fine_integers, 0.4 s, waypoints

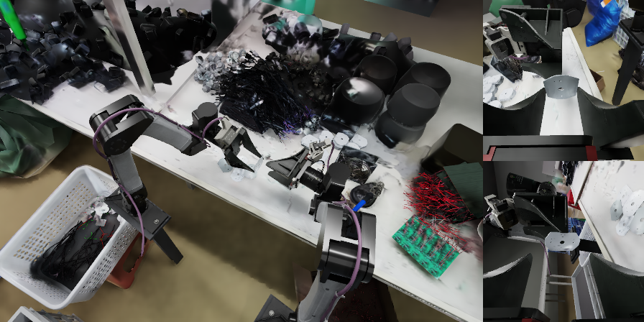R 310 -8 173, 1 100 0, 25 -1 -97, 87. L 298 44 172, 0 -100 -1, -97 1 -23, 47. Camera -92 -187 908, 43 31 -85, 59 -81 0
31043,-821,17291,-15660,-1939,-2096,8700,29750,4436,17213,10920,-13880,13715,4681

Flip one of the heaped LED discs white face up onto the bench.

31095,954,17749,-15652,-2088,-1796,8700,29841,4477,17732,10831,-13928,13828,3584
